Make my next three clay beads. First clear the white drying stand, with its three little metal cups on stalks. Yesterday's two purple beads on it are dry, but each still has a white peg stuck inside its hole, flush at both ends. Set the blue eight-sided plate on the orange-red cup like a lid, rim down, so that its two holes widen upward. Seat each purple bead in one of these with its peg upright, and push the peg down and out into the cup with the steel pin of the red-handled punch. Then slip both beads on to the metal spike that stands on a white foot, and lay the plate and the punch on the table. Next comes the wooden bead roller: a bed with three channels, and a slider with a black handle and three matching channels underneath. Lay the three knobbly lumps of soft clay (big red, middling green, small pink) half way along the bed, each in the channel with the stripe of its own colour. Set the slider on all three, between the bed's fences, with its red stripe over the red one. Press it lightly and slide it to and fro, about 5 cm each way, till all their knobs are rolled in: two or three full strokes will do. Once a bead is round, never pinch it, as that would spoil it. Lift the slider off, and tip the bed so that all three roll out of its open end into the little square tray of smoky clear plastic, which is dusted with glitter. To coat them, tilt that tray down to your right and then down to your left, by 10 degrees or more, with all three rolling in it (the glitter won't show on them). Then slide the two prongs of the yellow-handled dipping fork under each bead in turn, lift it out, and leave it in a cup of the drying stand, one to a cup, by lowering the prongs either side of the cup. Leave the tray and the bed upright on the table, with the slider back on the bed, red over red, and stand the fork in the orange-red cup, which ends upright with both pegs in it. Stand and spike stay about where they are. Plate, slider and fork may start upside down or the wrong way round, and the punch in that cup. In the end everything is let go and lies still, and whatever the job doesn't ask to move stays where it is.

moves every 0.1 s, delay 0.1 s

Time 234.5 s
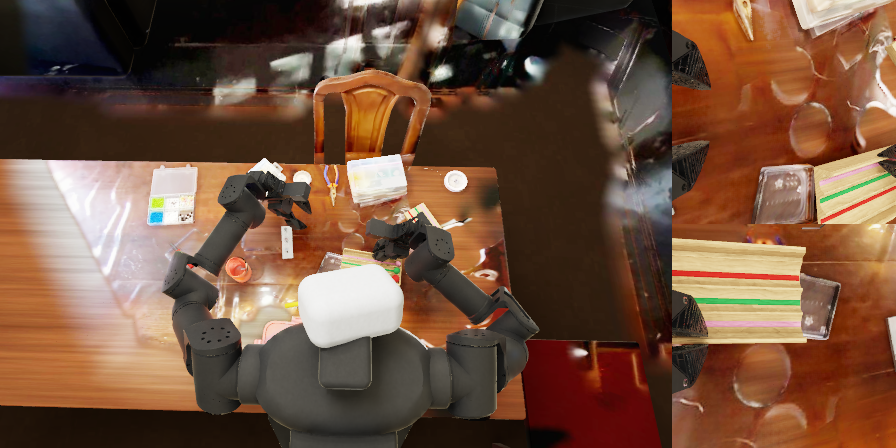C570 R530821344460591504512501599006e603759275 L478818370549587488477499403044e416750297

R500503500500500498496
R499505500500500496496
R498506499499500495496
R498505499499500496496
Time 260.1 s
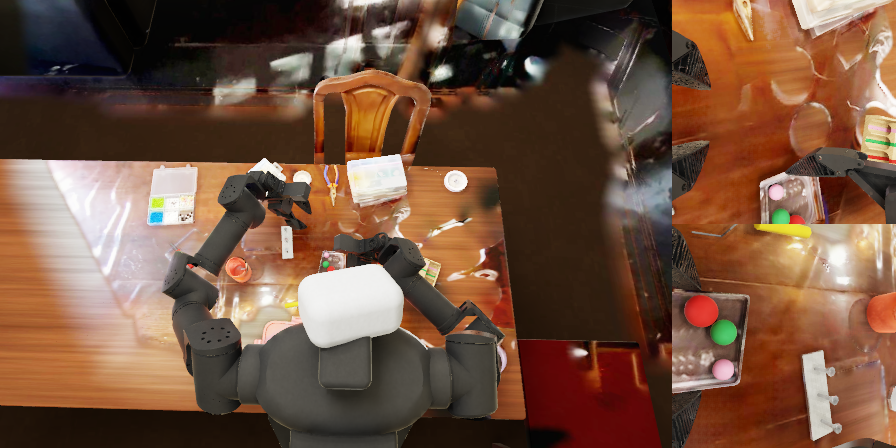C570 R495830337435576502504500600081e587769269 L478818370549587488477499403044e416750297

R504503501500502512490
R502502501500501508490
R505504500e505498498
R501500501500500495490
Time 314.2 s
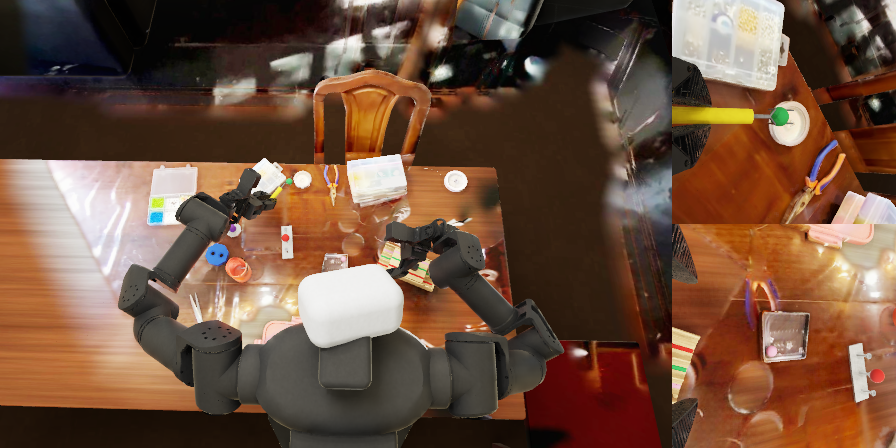C570 R535804336448585503506500600093e613755266 L447821391543576548576498435014e396741285

L490499489501511501490
L492499487500512501490
L491499489500510501490
L492499490500510501490
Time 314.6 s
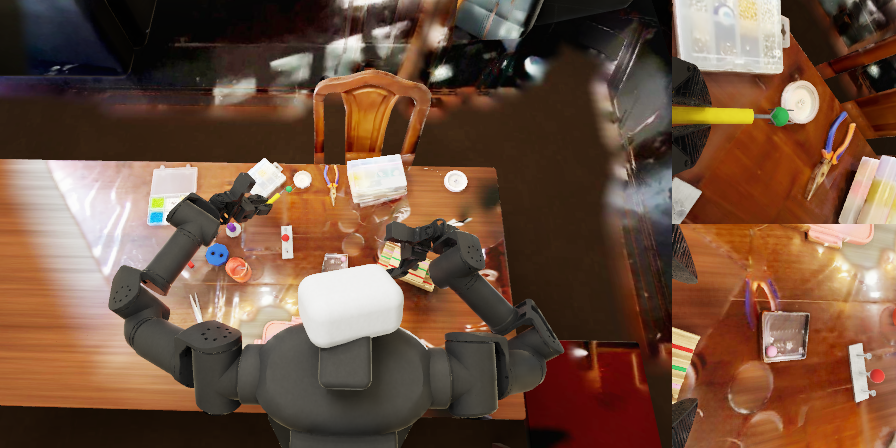C570 R535804336448585503506500600093e613755266 L444821386550576541564499423014e392738283

L492499488500512501490
L492499490500510501490
L492499490500510501490
L494499488500512500490
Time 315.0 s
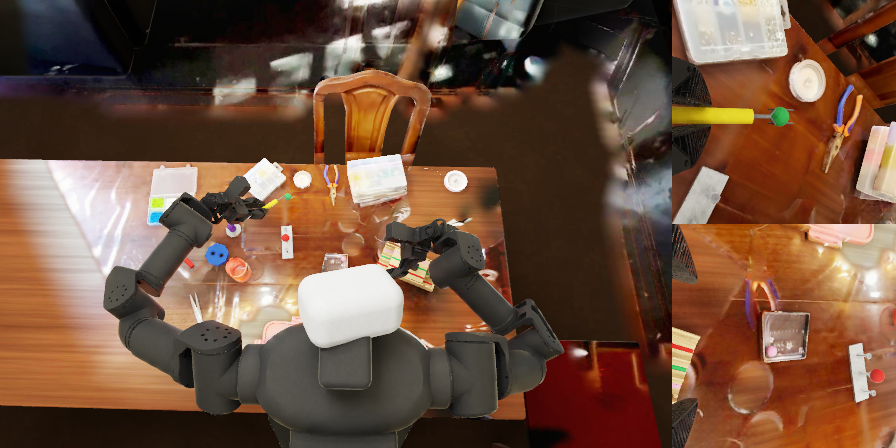C570 R535804336448585503506500600093e613755266 L442821381556577532550500414014e391736283

L493499490500509500490
L493500490500509501490
L495499489500511501490
L495499490500510501490
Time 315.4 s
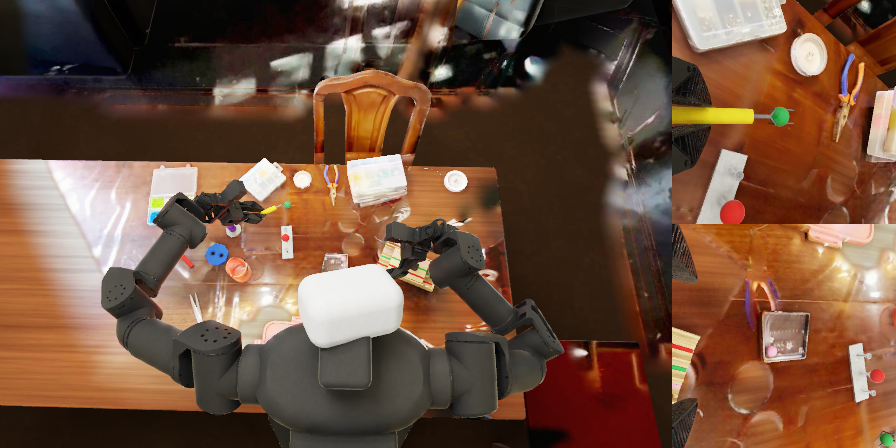C570 R535804336448585503506500600093e613755266 L441821376560577523536499407014e390735283

L495500491500509500490
L496500491500508500490
L497500492500507501490
L499499493500507500490
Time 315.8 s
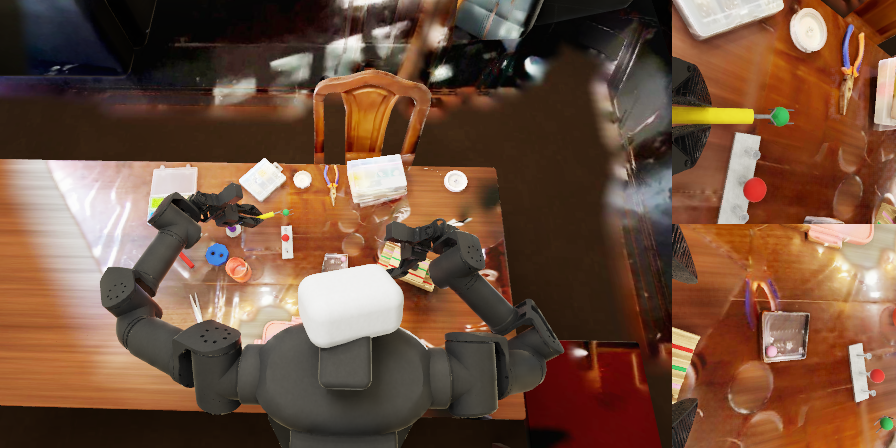C570 R535804336448585503506500600093e613755266 L439821372562577515525499403014e390734284

L498499494500506500490
L498501495500504500490
L500500495500504500490
L499500495500503500490
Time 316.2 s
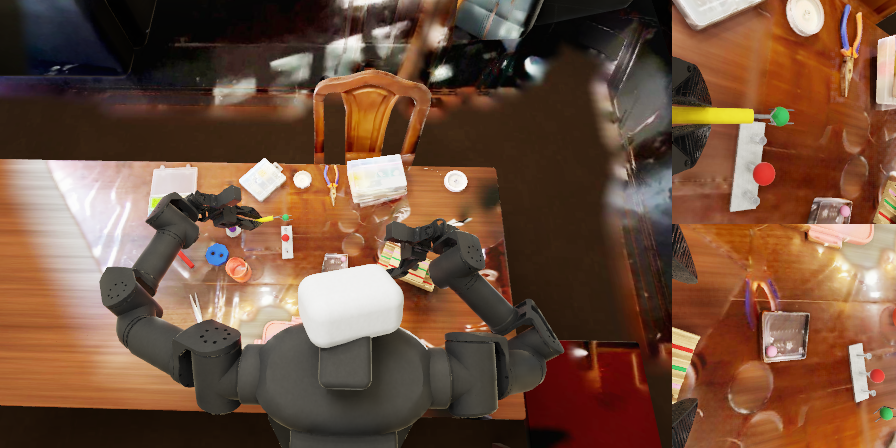C570 R535804336448585503506500600093e613755266 L438821369562577510518499402014e390734284

L500500496500503500490
L499500496500503500490
L499500496500503500490
L500499497
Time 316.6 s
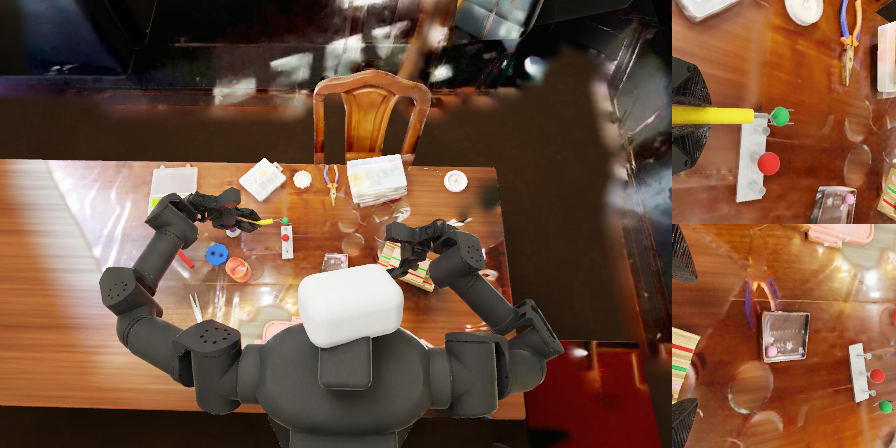C570 R535804336448585503506500600093e613755266 L438821368563577507514499401014e390734284

L500500497501502500490
L500500497
L499501495500501501490
L499501495
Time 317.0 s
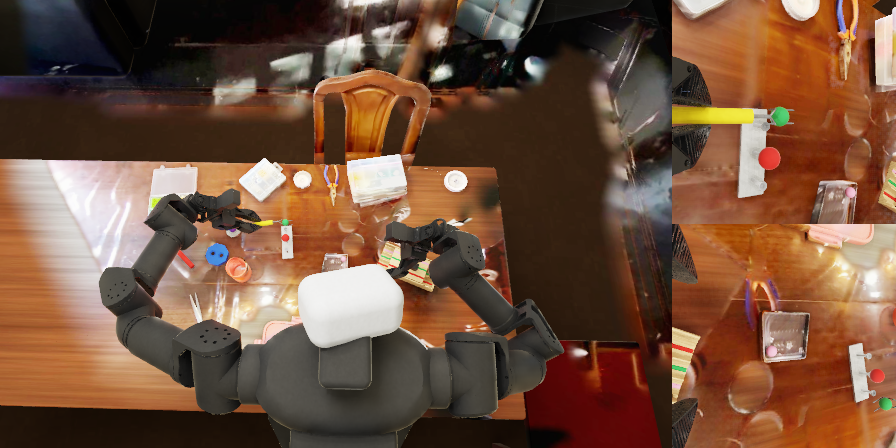C570 R535804336448585503506500600093e613755266 L438821367563578507512499401014e390734284

L499501495500502500490
L499501495
L499501495
L500501495500501500490
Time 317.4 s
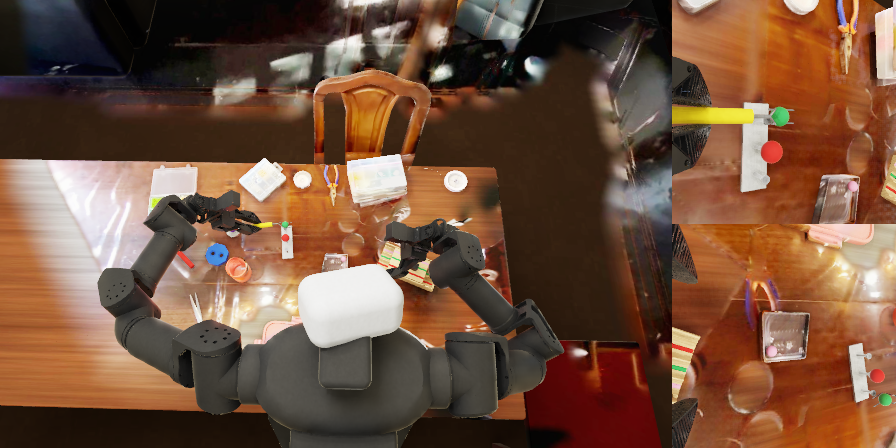C570 R535804336448585503506500600093e613755266 L438821365563578506510499401014e390734283

L499501497
hold
hold
hold
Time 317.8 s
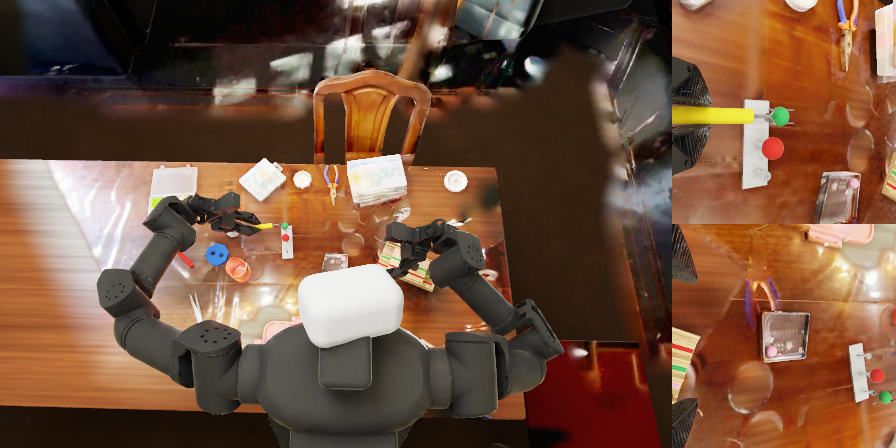C570 R535804336448585503506500600093e613755266 L438821364563577505509499400014e390734283

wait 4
L499502500
L499504501
L501505500
L502505500
L502504500
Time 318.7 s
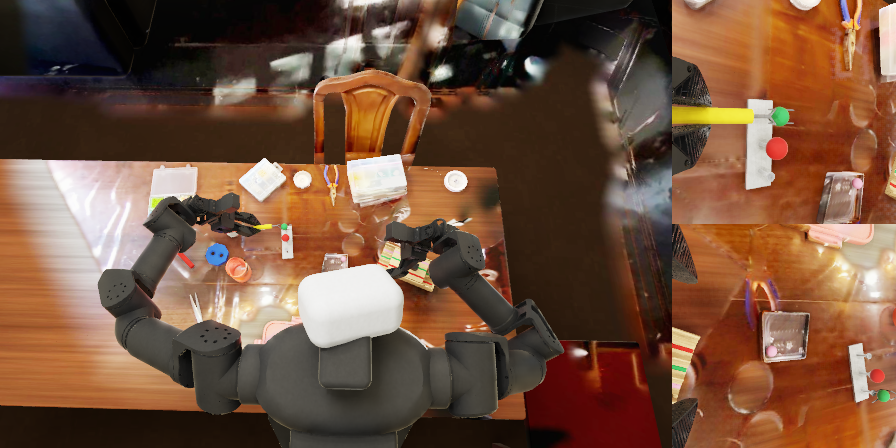C570 R535804336448585503506500600093e613755266 L438823364563578505509499400014e390735283

L501504500
L502504500
L502504500
L502503501
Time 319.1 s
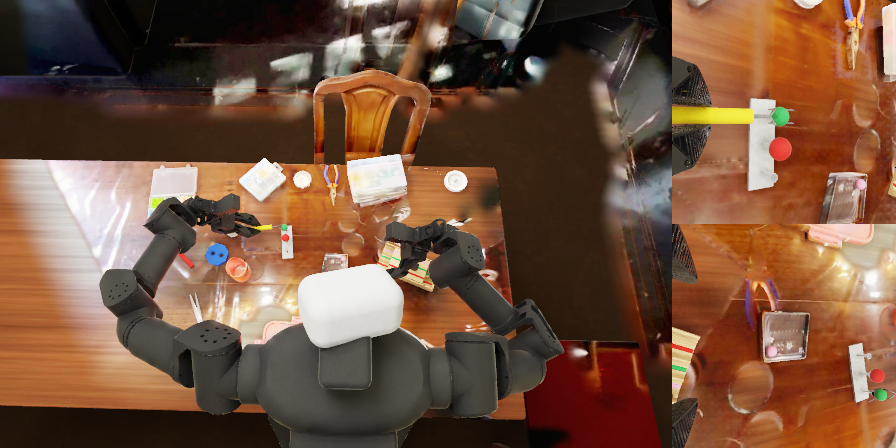C570 R535804336448585503506500600093e613755266 L438824364563578505509499400014e391735283

L501504501
L501504500
L502503500
L502503500
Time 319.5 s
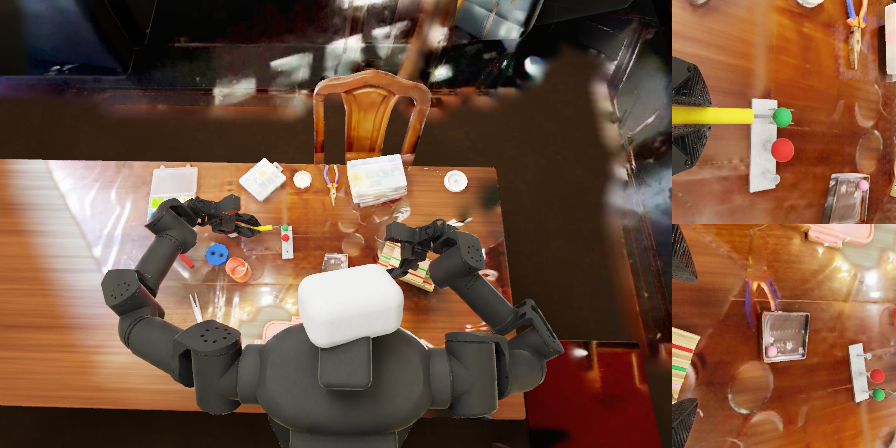C570 R535804336448585503506500600093e613755266 L437825364563578505509499400014e391736284

L502504501
L502504500
L502503500
L501502500
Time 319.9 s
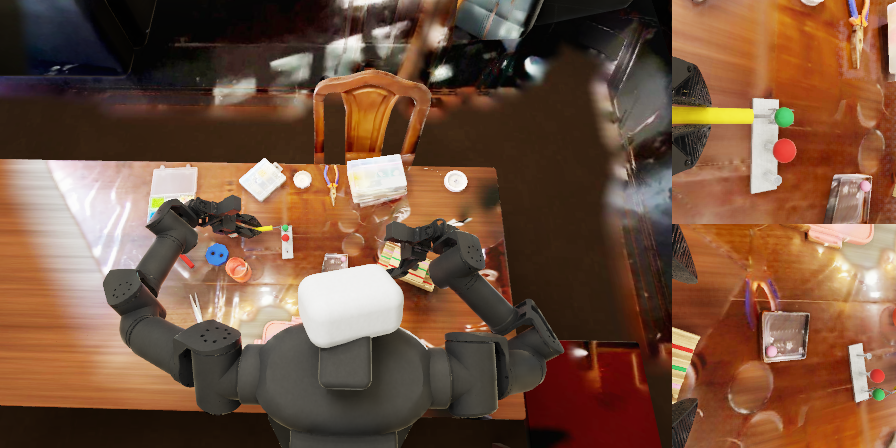C570 R535804336448585503506500600093e613755266 L438827364563578505509499400014e392737284

hold
hold
L502500500
L502500500
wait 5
L491502500e502501502
L473507498e503503503
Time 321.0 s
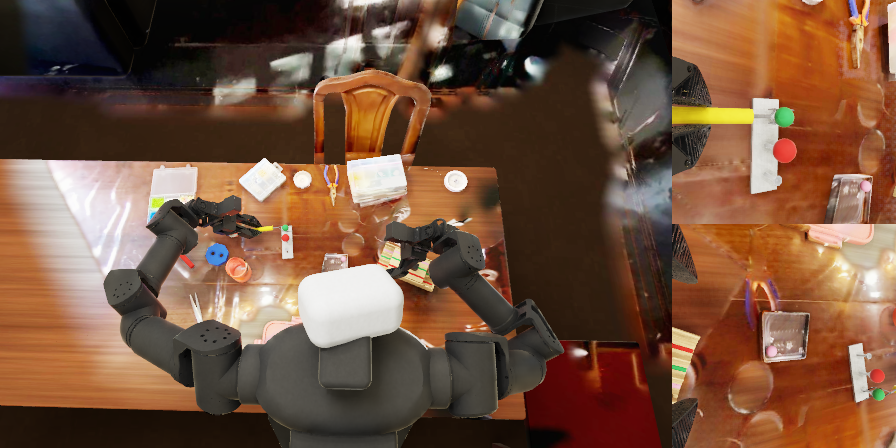C570 R535804336448585503506500600093e613755266 L438827364563577505509499400014e392737284

L465508496e504503503
L477505499e502501502
L494500501
L501499502
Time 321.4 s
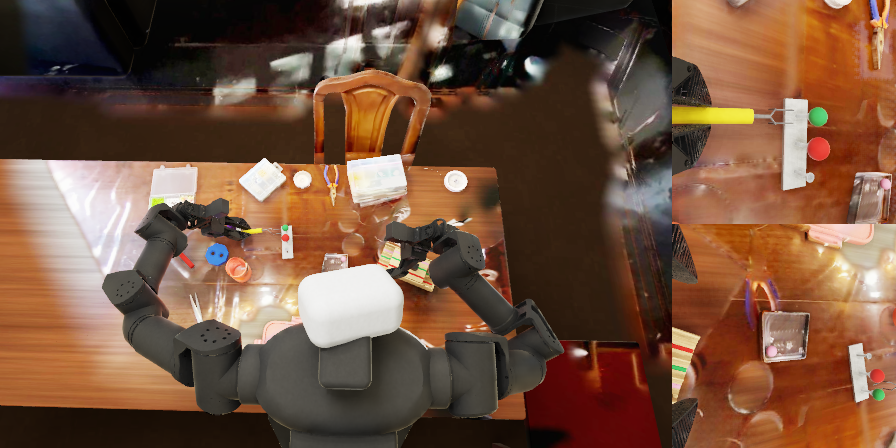C570 R535804336448585503506500600093e613755266 L428829363563578505509499400014e393737285

L500498502
L499498501
L499498501
L499499501
L499499501
L499499501
L499499501
L499499501
L499499501
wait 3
L499482500
L499464500
L499454502
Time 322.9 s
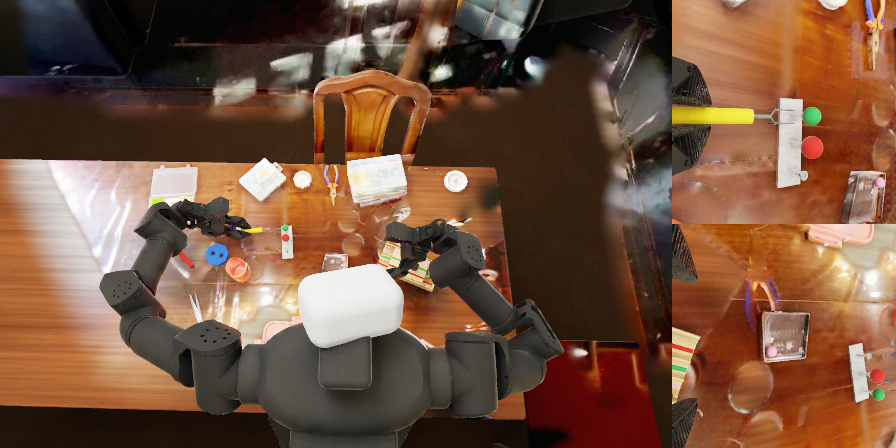C570 R535804336448585503506500600093e613755266 L428823363563578505510498401014e390734283

L500454502
L501454501
L500454501
L501454502
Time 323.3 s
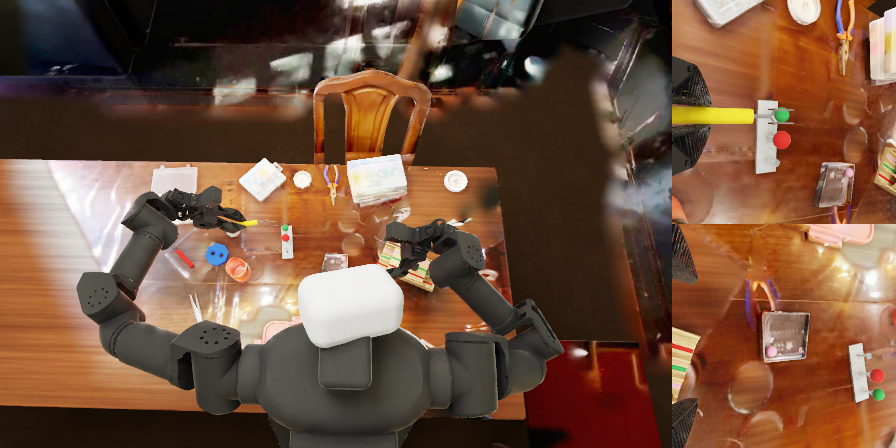C570 R535804336448585503506500600093e613755266 L428805363563577505510499400014e384725279

L500454502
L500471502
L500489502
hold
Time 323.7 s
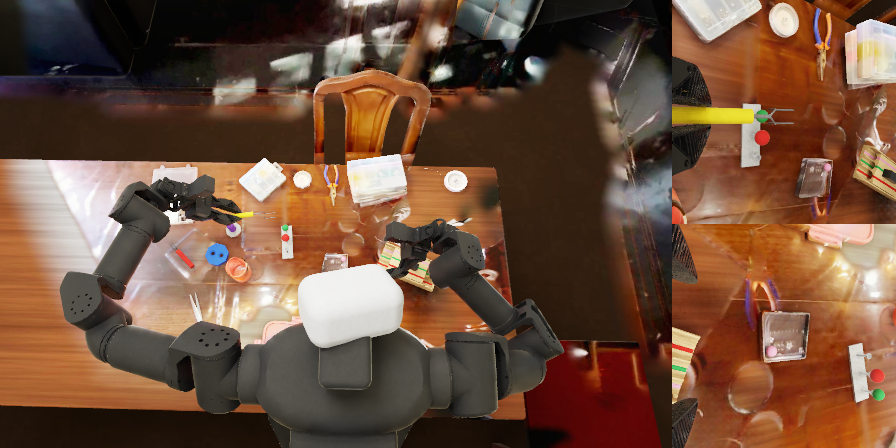C570 R535804336448585503506500600093e613755266 L428794364563578506510500400014e381720277

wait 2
L504504498499501501490e501502502
L513513493497504502490e504508504
L527524485495507504490e508516506
L539533479495509505490e511524507
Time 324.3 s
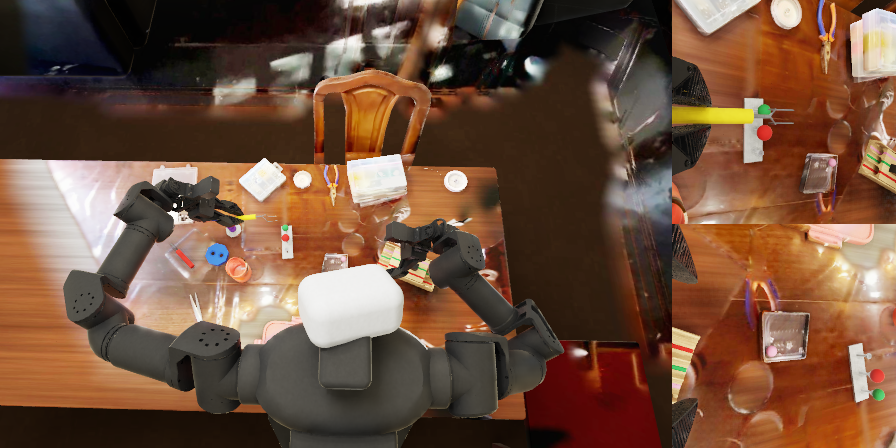C570 R535804336448585503506500600093e613755266 L432799361559580500505496400014e383724278

L547537475495511506490e515531506
L552538473496511506490e519536506
L557534475498510506490e523540503
L557529476499508505490e526542499
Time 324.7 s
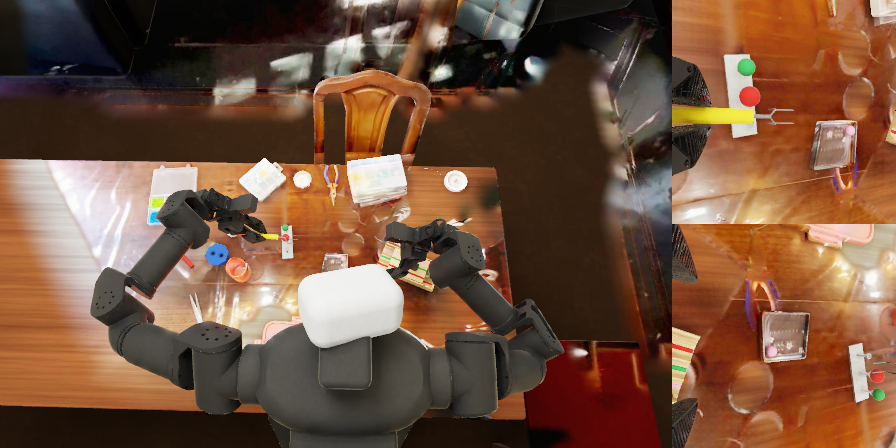C570 R535804336448585503506500600093e613755266 L449815350548587488492491401014e390736279

L557520480501504503490e528543494
L552513484503501502490e529541489
L548505488504498500490e530538486
L541500492504494499490e529534484
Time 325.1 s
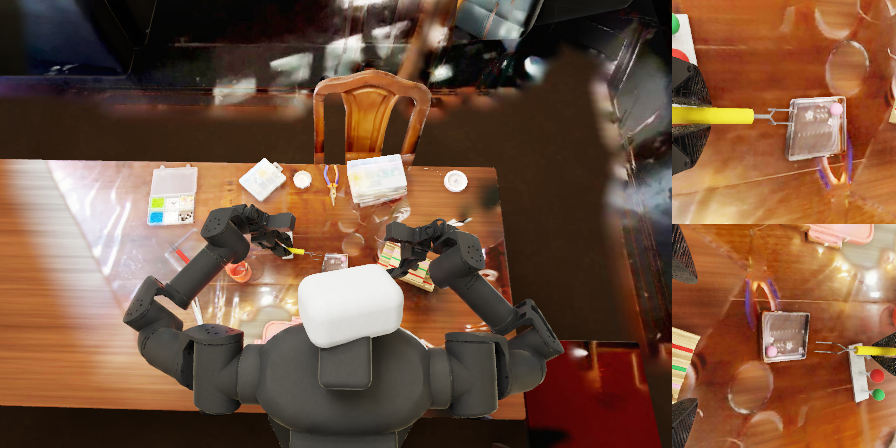C570 R535804336448585503506500600093e613755266 L469822344543590490490494401014e400752276

L533496494504492499490e526528483
L525494496503493498490e523522484
L518493497502494497490e518516487
L509495499501495498490e511510491
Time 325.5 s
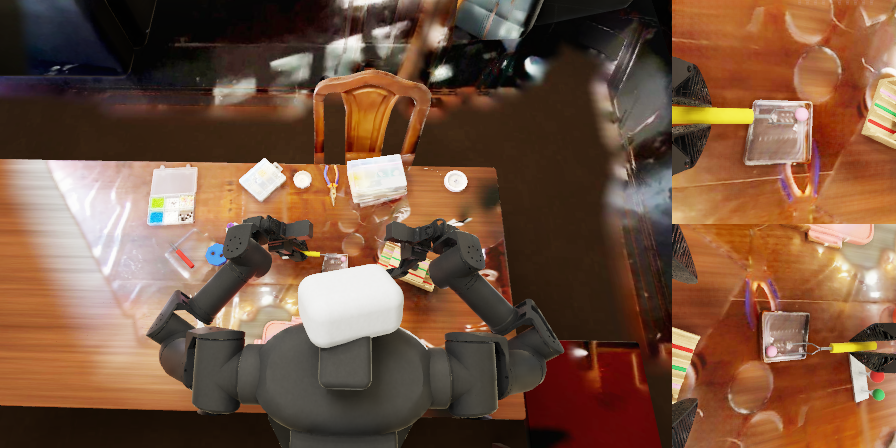C570 R535804336448585503506500600093e613755266 L478820342545589499500499400014e408761270

L504498499e505504496
hold
hold
hold
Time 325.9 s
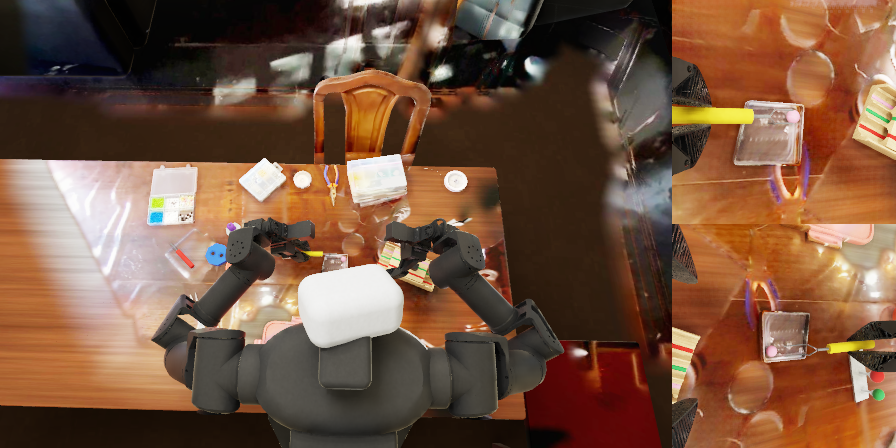C570 R535804336448585503506500600093e613755266 L479819342546589500502499400014e411763268

hold
L500508501e501501498
L500523500500500499490e503504493
L499528497e504504491
L499518496e502502494
L499505499
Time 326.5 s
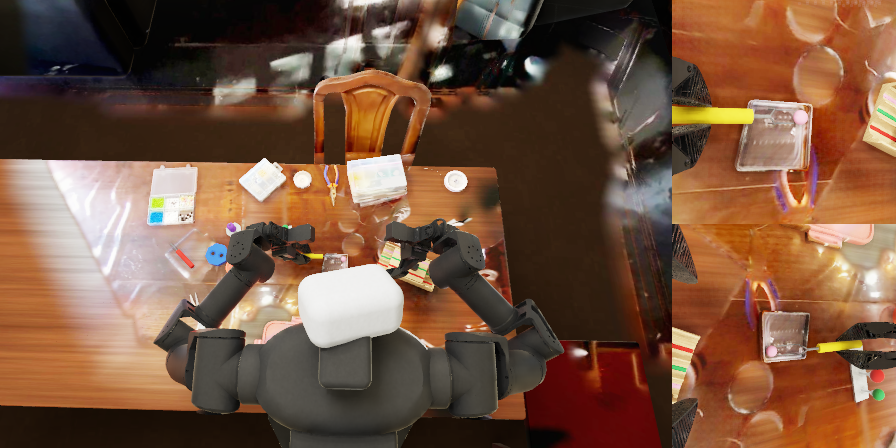C570 R535804336448585503506500600093e613755266 L479827342546589500502499400014e411764267

hold
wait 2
L500502499
L500503500
L502503499
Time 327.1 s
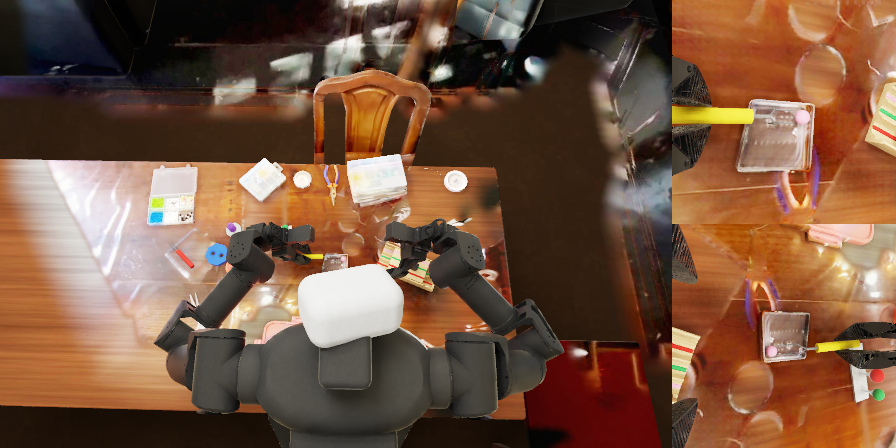C570 R535804336448585503506500600093e613755266 L479827342546589500502499400014e412764266

L504501499
L505501499
L504500500
L505500501
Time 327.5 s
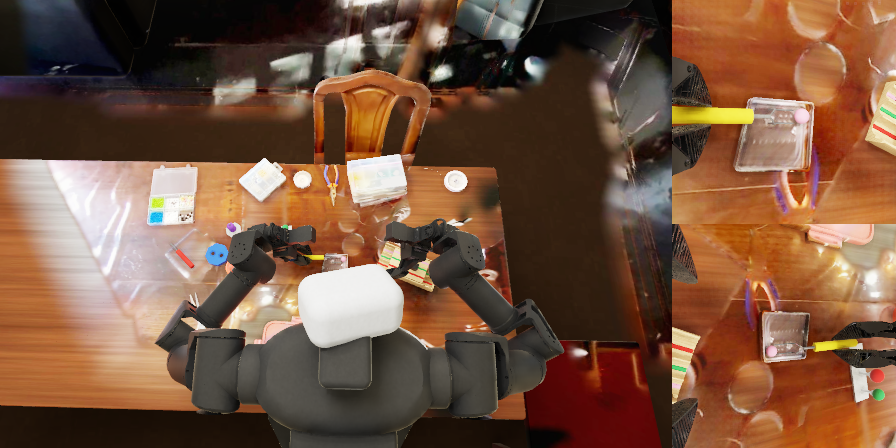C570 R535804336448585503506500600093e613755266 L480828341546589500502499400014e412764267

L505500501
L505500501
L504500501
L504500500
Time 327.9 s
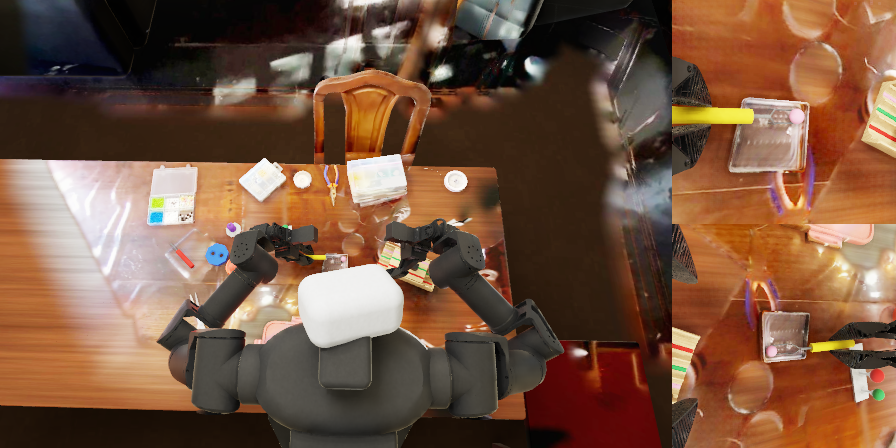C570 R535804336448585503506500600093e613755266 L482828342546589500502499400014e413765267

L505500500
L505499500
L505499500
L503499500
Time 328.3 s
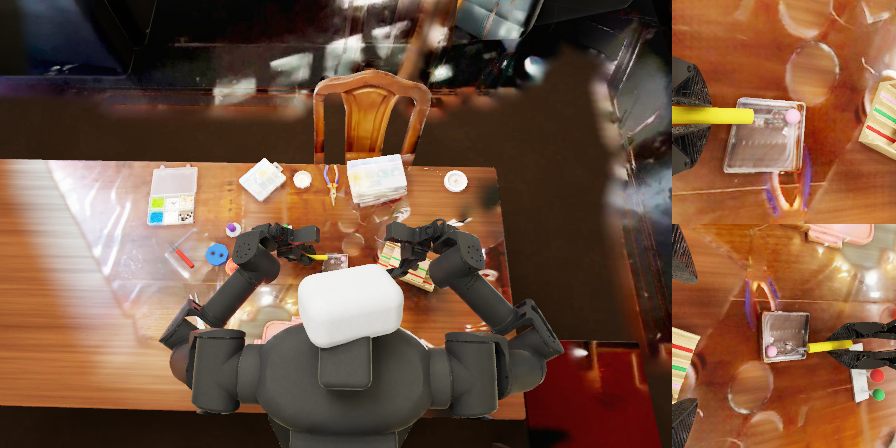C570 R535804336448585503506500600093e613755266 L483828341546589500502499400014e414765267

L502499500
L502500500
L502500500
L501500500
hold
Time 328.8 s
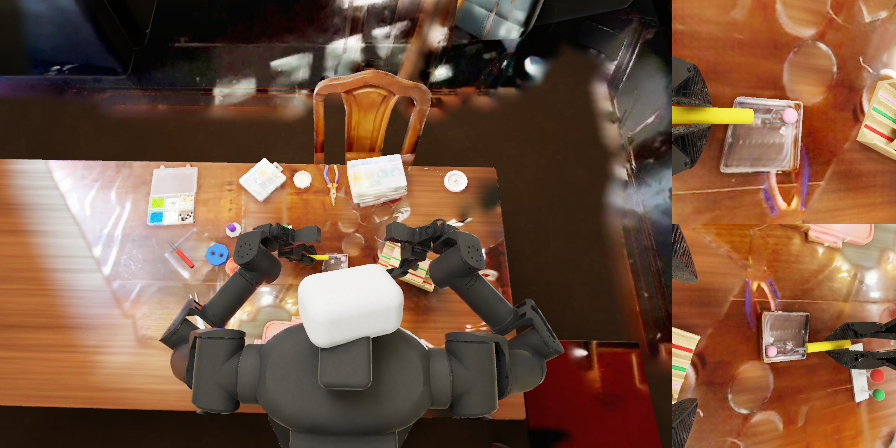C570 R535804336448585503506500600093e613755266 L484828341546589500502499400014e414765267

hold
L499501501501500497490
L499502500501500495490
L495505499500499495490
L495505500499499495490
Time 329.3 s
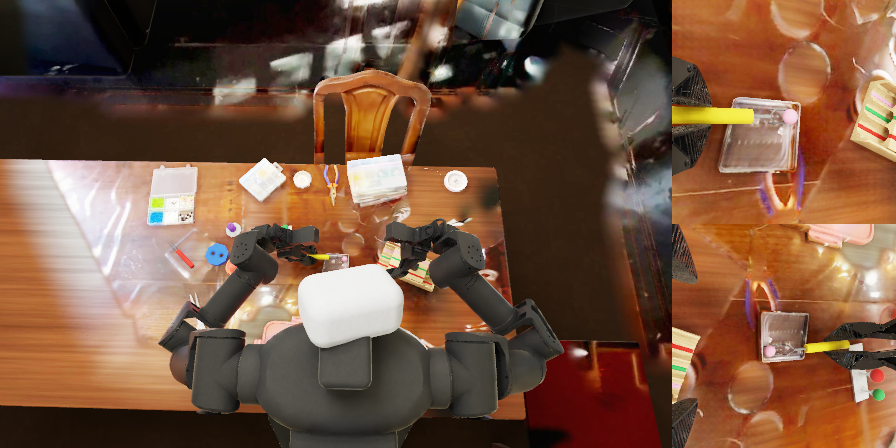C570 R535804336448585503506500600093e613755266 L484828341551586501501500400014e414765266

L494505500499499495490
L494504500500500495490
L495504499500500495490
L495503500500499495490
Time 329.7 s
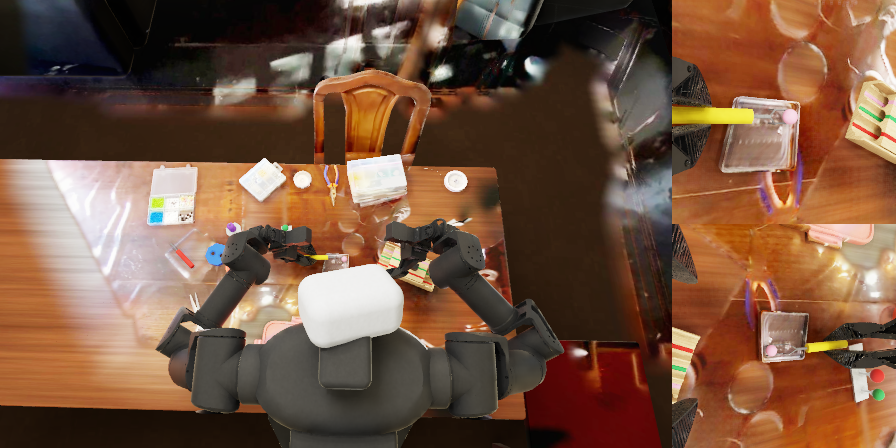C570 R535804336448585503506500600093e613755266 L484830341558581500501499400014e413765263

L495499500500499496490
L495496500500499497490
L496492500500500497490
L497489499500500496490
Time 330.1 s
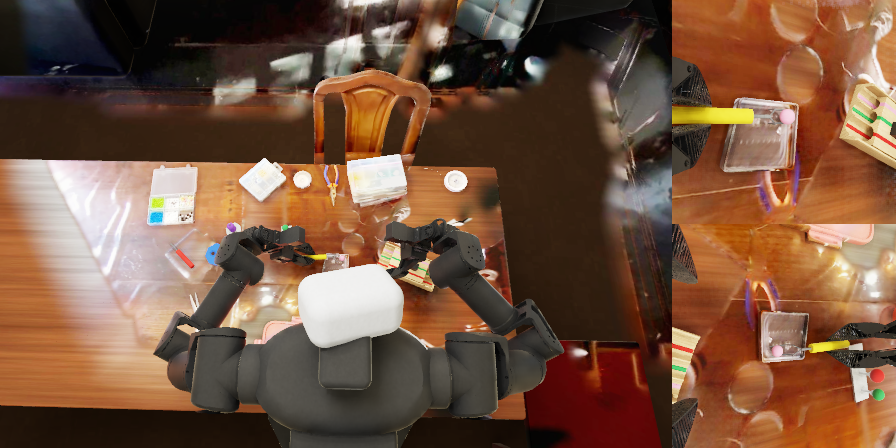C570 R535804336448585503506500600093e613755266 L483828341562578500502499400014e412765262

L495489500
L494491501
L491492502
L488493502500501500490
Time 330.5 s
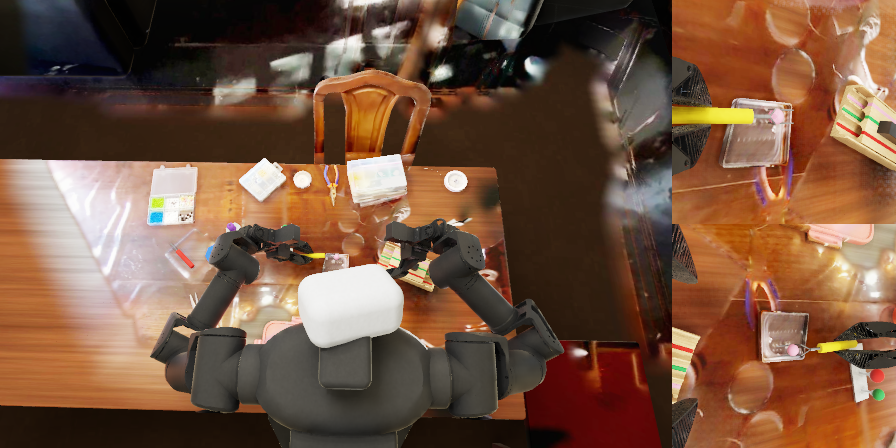C570 R535804336448585503506500600093e613755266 L481825342564576500501499400014e410764261

L487494503
L486495504
L485496504500501500490
L483496504
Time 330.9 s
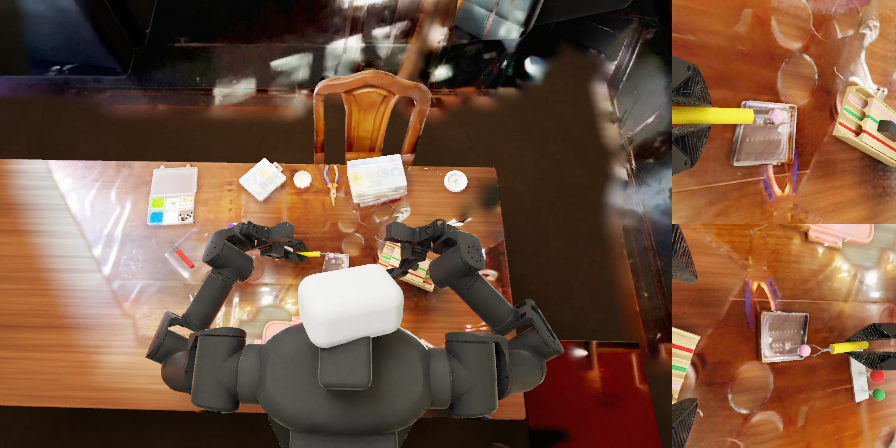C570 R535804336448585503506500600093e613755266 L477822342565576499500499400014e408763262

L484496504501501501490
L484497504
L484498504
L483498504500501500490
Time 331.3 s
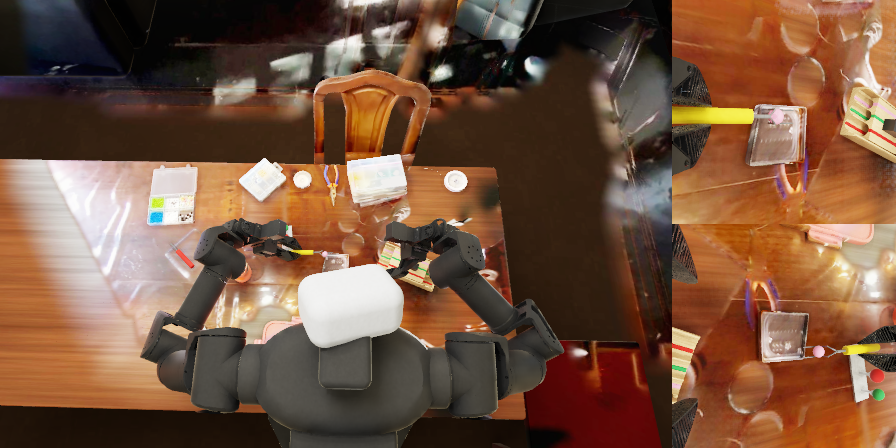C570 R535804336448585503506500600093e613755266 L471821344564577498498499400014e405761262

L483498504
L482498504
L488498503
L489499503500501500490
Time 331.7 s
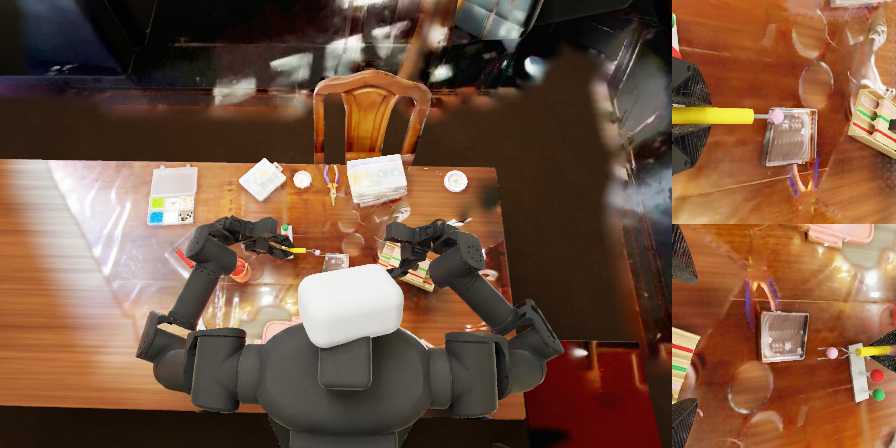C570 R535804336448585503506500600093e613755266 L465821345564577498497499400014e403759263

L487499503
L482499504500501501490
L483498504
L483498504
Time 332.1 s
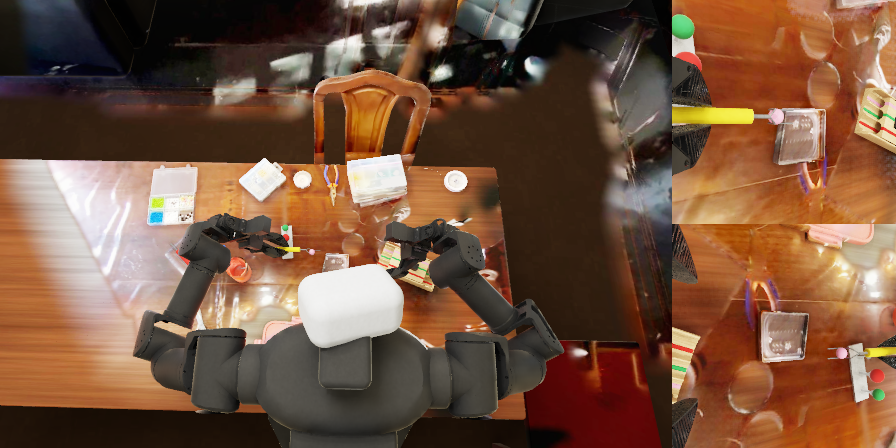C570 R535804336448585503506500600093e613755266 L460820346564577496495499400014e402758264

L485499503500501500490
L485500504
L484499504
L483499504500501500490
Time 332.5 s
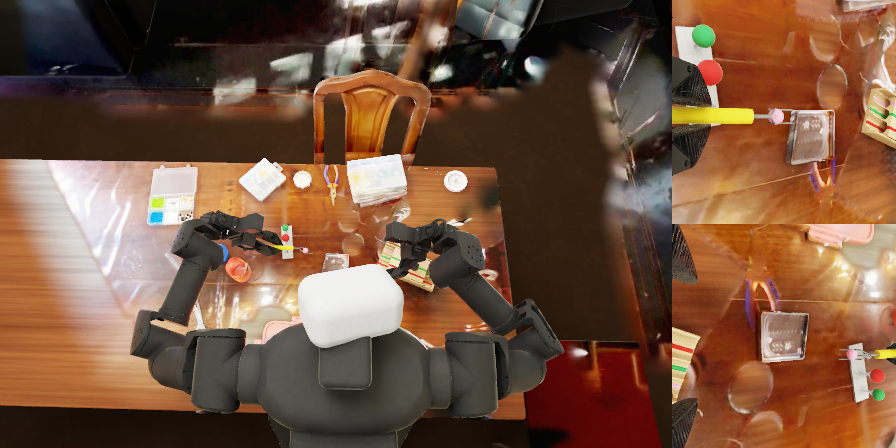C570 R535804336448585503506500600093e613755266 L455820347564577495494499400014e401756266

L484499504
L486500504
L487500502
L489499502
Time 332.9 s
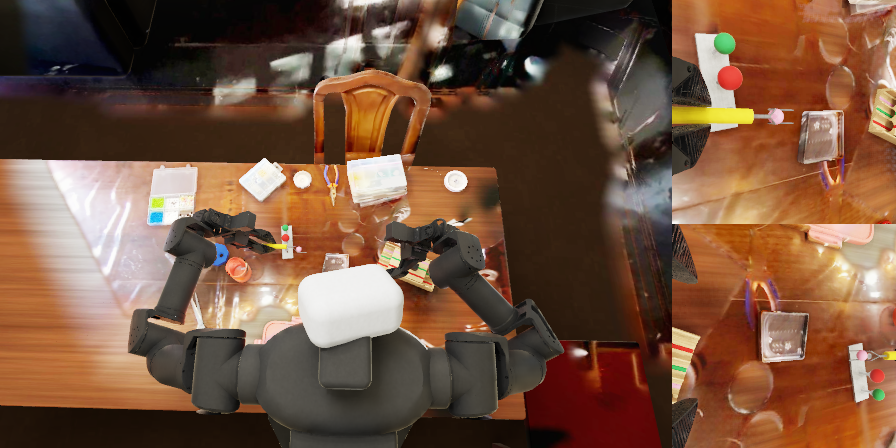C570 R535804336448585503506500600093e613755266 L450820348564577494492499400014e400755267

L490499503500501500490
L491499503
L491500502
L492501501e494493503
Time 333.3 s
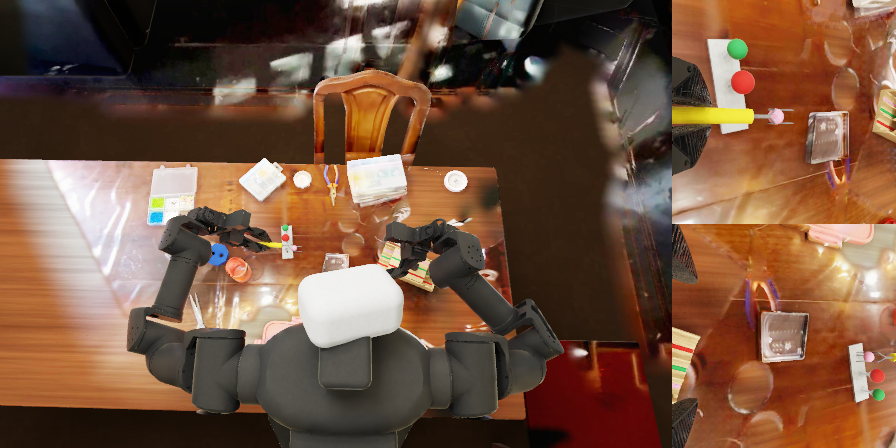C570 R535804336448585503506500600093e613755266 L447820349564576494491499400014e399754268

L493500501e493493503
L492500500
L494501500
L495501501
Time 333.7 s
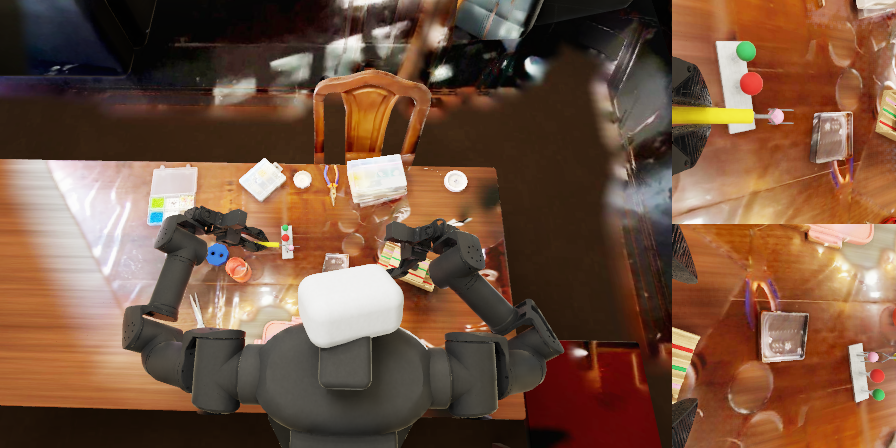C570 R535804336448585503506500600093e613755266 L444820349564576494492499400014e398752269

L495500501
L496500500
L496500500500501500490
L496500500
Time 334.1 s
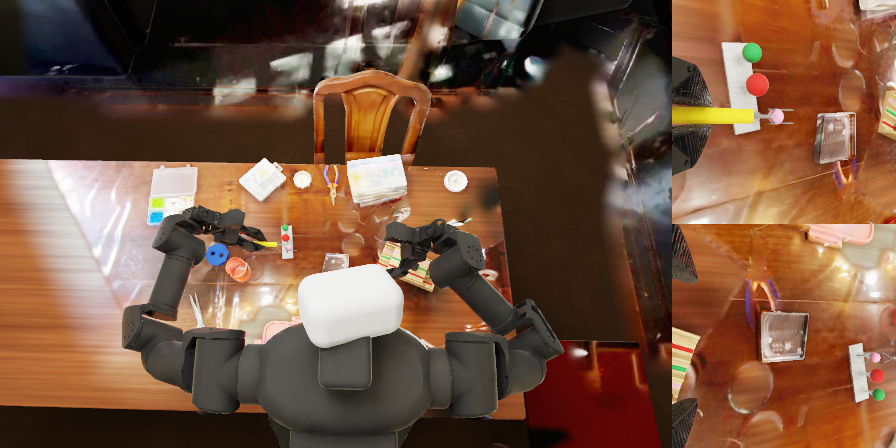C570 R535804336448585503506500600093e613755266 L443820350564576494491499400014e398752270

L496500501
L496501500
L496500500e495494502
L495500500e495494503
